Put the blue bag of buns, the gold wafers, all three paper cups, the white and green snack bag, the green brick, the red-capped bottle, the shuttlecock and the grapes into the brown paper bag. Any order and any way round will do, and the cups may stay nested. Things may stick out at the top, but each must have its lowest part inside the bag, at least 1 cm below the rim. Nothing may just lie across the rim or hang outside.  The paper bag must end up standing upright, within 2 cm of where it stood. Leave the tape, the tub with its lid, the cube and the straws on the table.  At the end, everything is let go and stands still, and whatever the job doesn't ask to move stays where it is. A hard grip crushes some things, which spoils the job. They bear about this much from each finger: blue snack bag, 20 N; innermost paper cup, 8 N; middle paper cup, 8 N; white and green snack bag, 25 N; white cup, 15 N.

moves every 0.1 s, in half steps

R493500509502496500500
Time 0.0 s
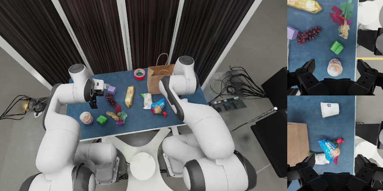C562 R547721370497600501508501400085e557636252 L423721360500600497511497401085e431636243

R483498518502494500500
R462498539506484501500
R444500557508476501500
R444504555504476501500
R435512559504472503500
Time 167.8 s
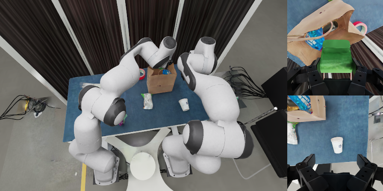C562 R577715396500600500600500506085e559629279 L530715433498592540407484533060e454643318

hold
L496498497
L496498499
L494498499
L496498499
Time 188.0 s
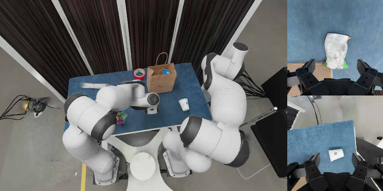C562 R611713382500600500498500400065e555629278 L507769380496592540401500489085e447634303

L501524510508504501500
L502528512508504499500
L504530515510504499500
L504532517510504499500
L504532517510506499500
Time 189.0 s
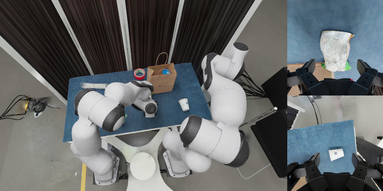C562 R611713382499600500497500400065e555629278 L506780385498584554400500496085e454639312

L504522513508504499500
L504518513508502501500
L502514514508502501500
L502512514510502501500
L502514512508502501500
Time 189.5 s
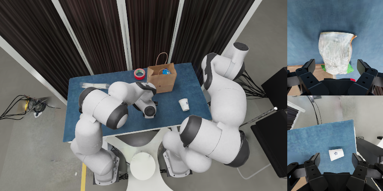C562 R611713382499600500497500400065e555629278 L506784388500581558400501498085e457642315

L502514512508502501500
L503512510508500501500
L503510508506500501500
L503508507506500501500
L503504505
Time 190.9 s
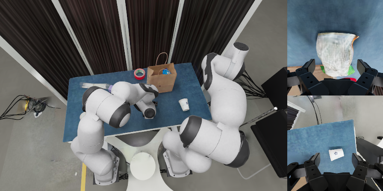C562 R611713382499600500497500400065e555629278 L506787389499579562400500499085e459644317

hold
hold
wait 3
L500508500
L498518500
L498518500
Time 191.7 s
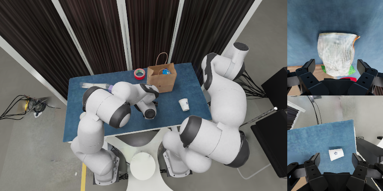C562 R611713382499600500498500400065e555629278 L507787389500578562400500499085e459644317

L498524500
L498526502
L499528504
L501530504
L501526504
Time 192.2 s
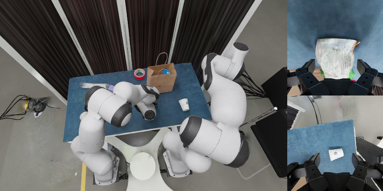C562 R611713382499600500498500400065e555629278 L506790389499578562400500499085e460646318

L501524504
L501522504
L501518506
L501514506
L501510506
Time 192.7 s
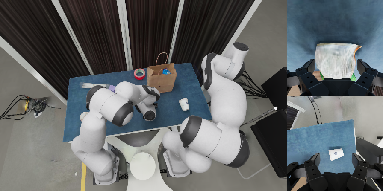C562 R611713382499600500498500400065e555629278 L507793389499578562400500499085e462647319

L499508506
L499508504
L499508504
L499508504
L499508504
L499508504
L499508504
L497508504
L497506504
L498504502
hold
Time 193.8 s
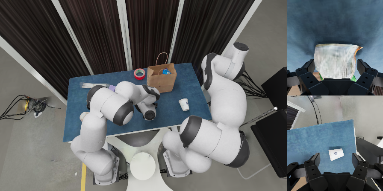C562 R611713382499600500498500400065e555629278 L506794389499578562400500499085e462648320

hold
hold
L500500500500500498490
L500500500500500498490
L500500500500500500491
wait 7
L499492496
L497482492
L498456484
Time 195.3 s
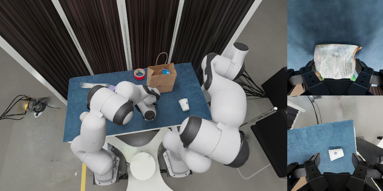C562 R611713382499600500498500400065e555629278 L507794389500578562400500499075e461647320

L497432475
L497400465
L494376457
L499368451499492492500
L504368446498484486500
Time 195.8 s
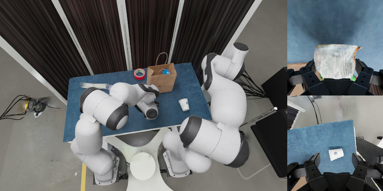C562 R611713382499600500498500400065e555629278 L509781387499579562400501497075e456641313

L512378447497476479500
L517390448497472475500
L521400452498470473500
L520406456498468473500
L519408462496466473500
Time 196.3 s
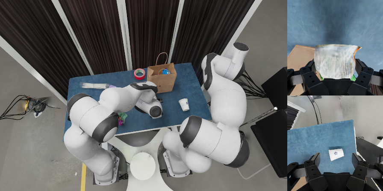C562 R611713382499600500498500400065e555629278 L515764381500580560404517478075e449634301

L517408468496464471500
L516406474498462473500
L513406478498460473500
L515404480498460471500
L518404484498460471500
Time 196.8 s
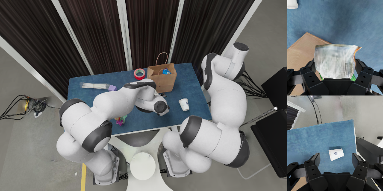C562 R611713382499600500498500400065e555629278 L521750379501582557416532455075e444631293

L521404491498458469500
L525404497498456469500
L526406502497454467500
L527406506497454467500
L527408510497454467500
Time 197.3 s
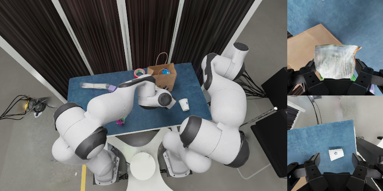C562 R611713382499600500498500400065e555629278 L526736382502583555439544435075e441630289

L526410514496454469500
L526412518494454469500
L525414520494454469500
L527414524494454469500
L528418528494454469500
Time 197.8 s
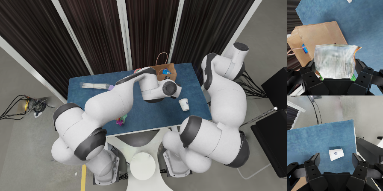C562 R611713382499600500498500400065e555629278 L531722387502585553468551420075e441629288

L529422534492452469500
L531428541492452469500
L531434549492454469500
L532440557492454469500
L531444565490454470500
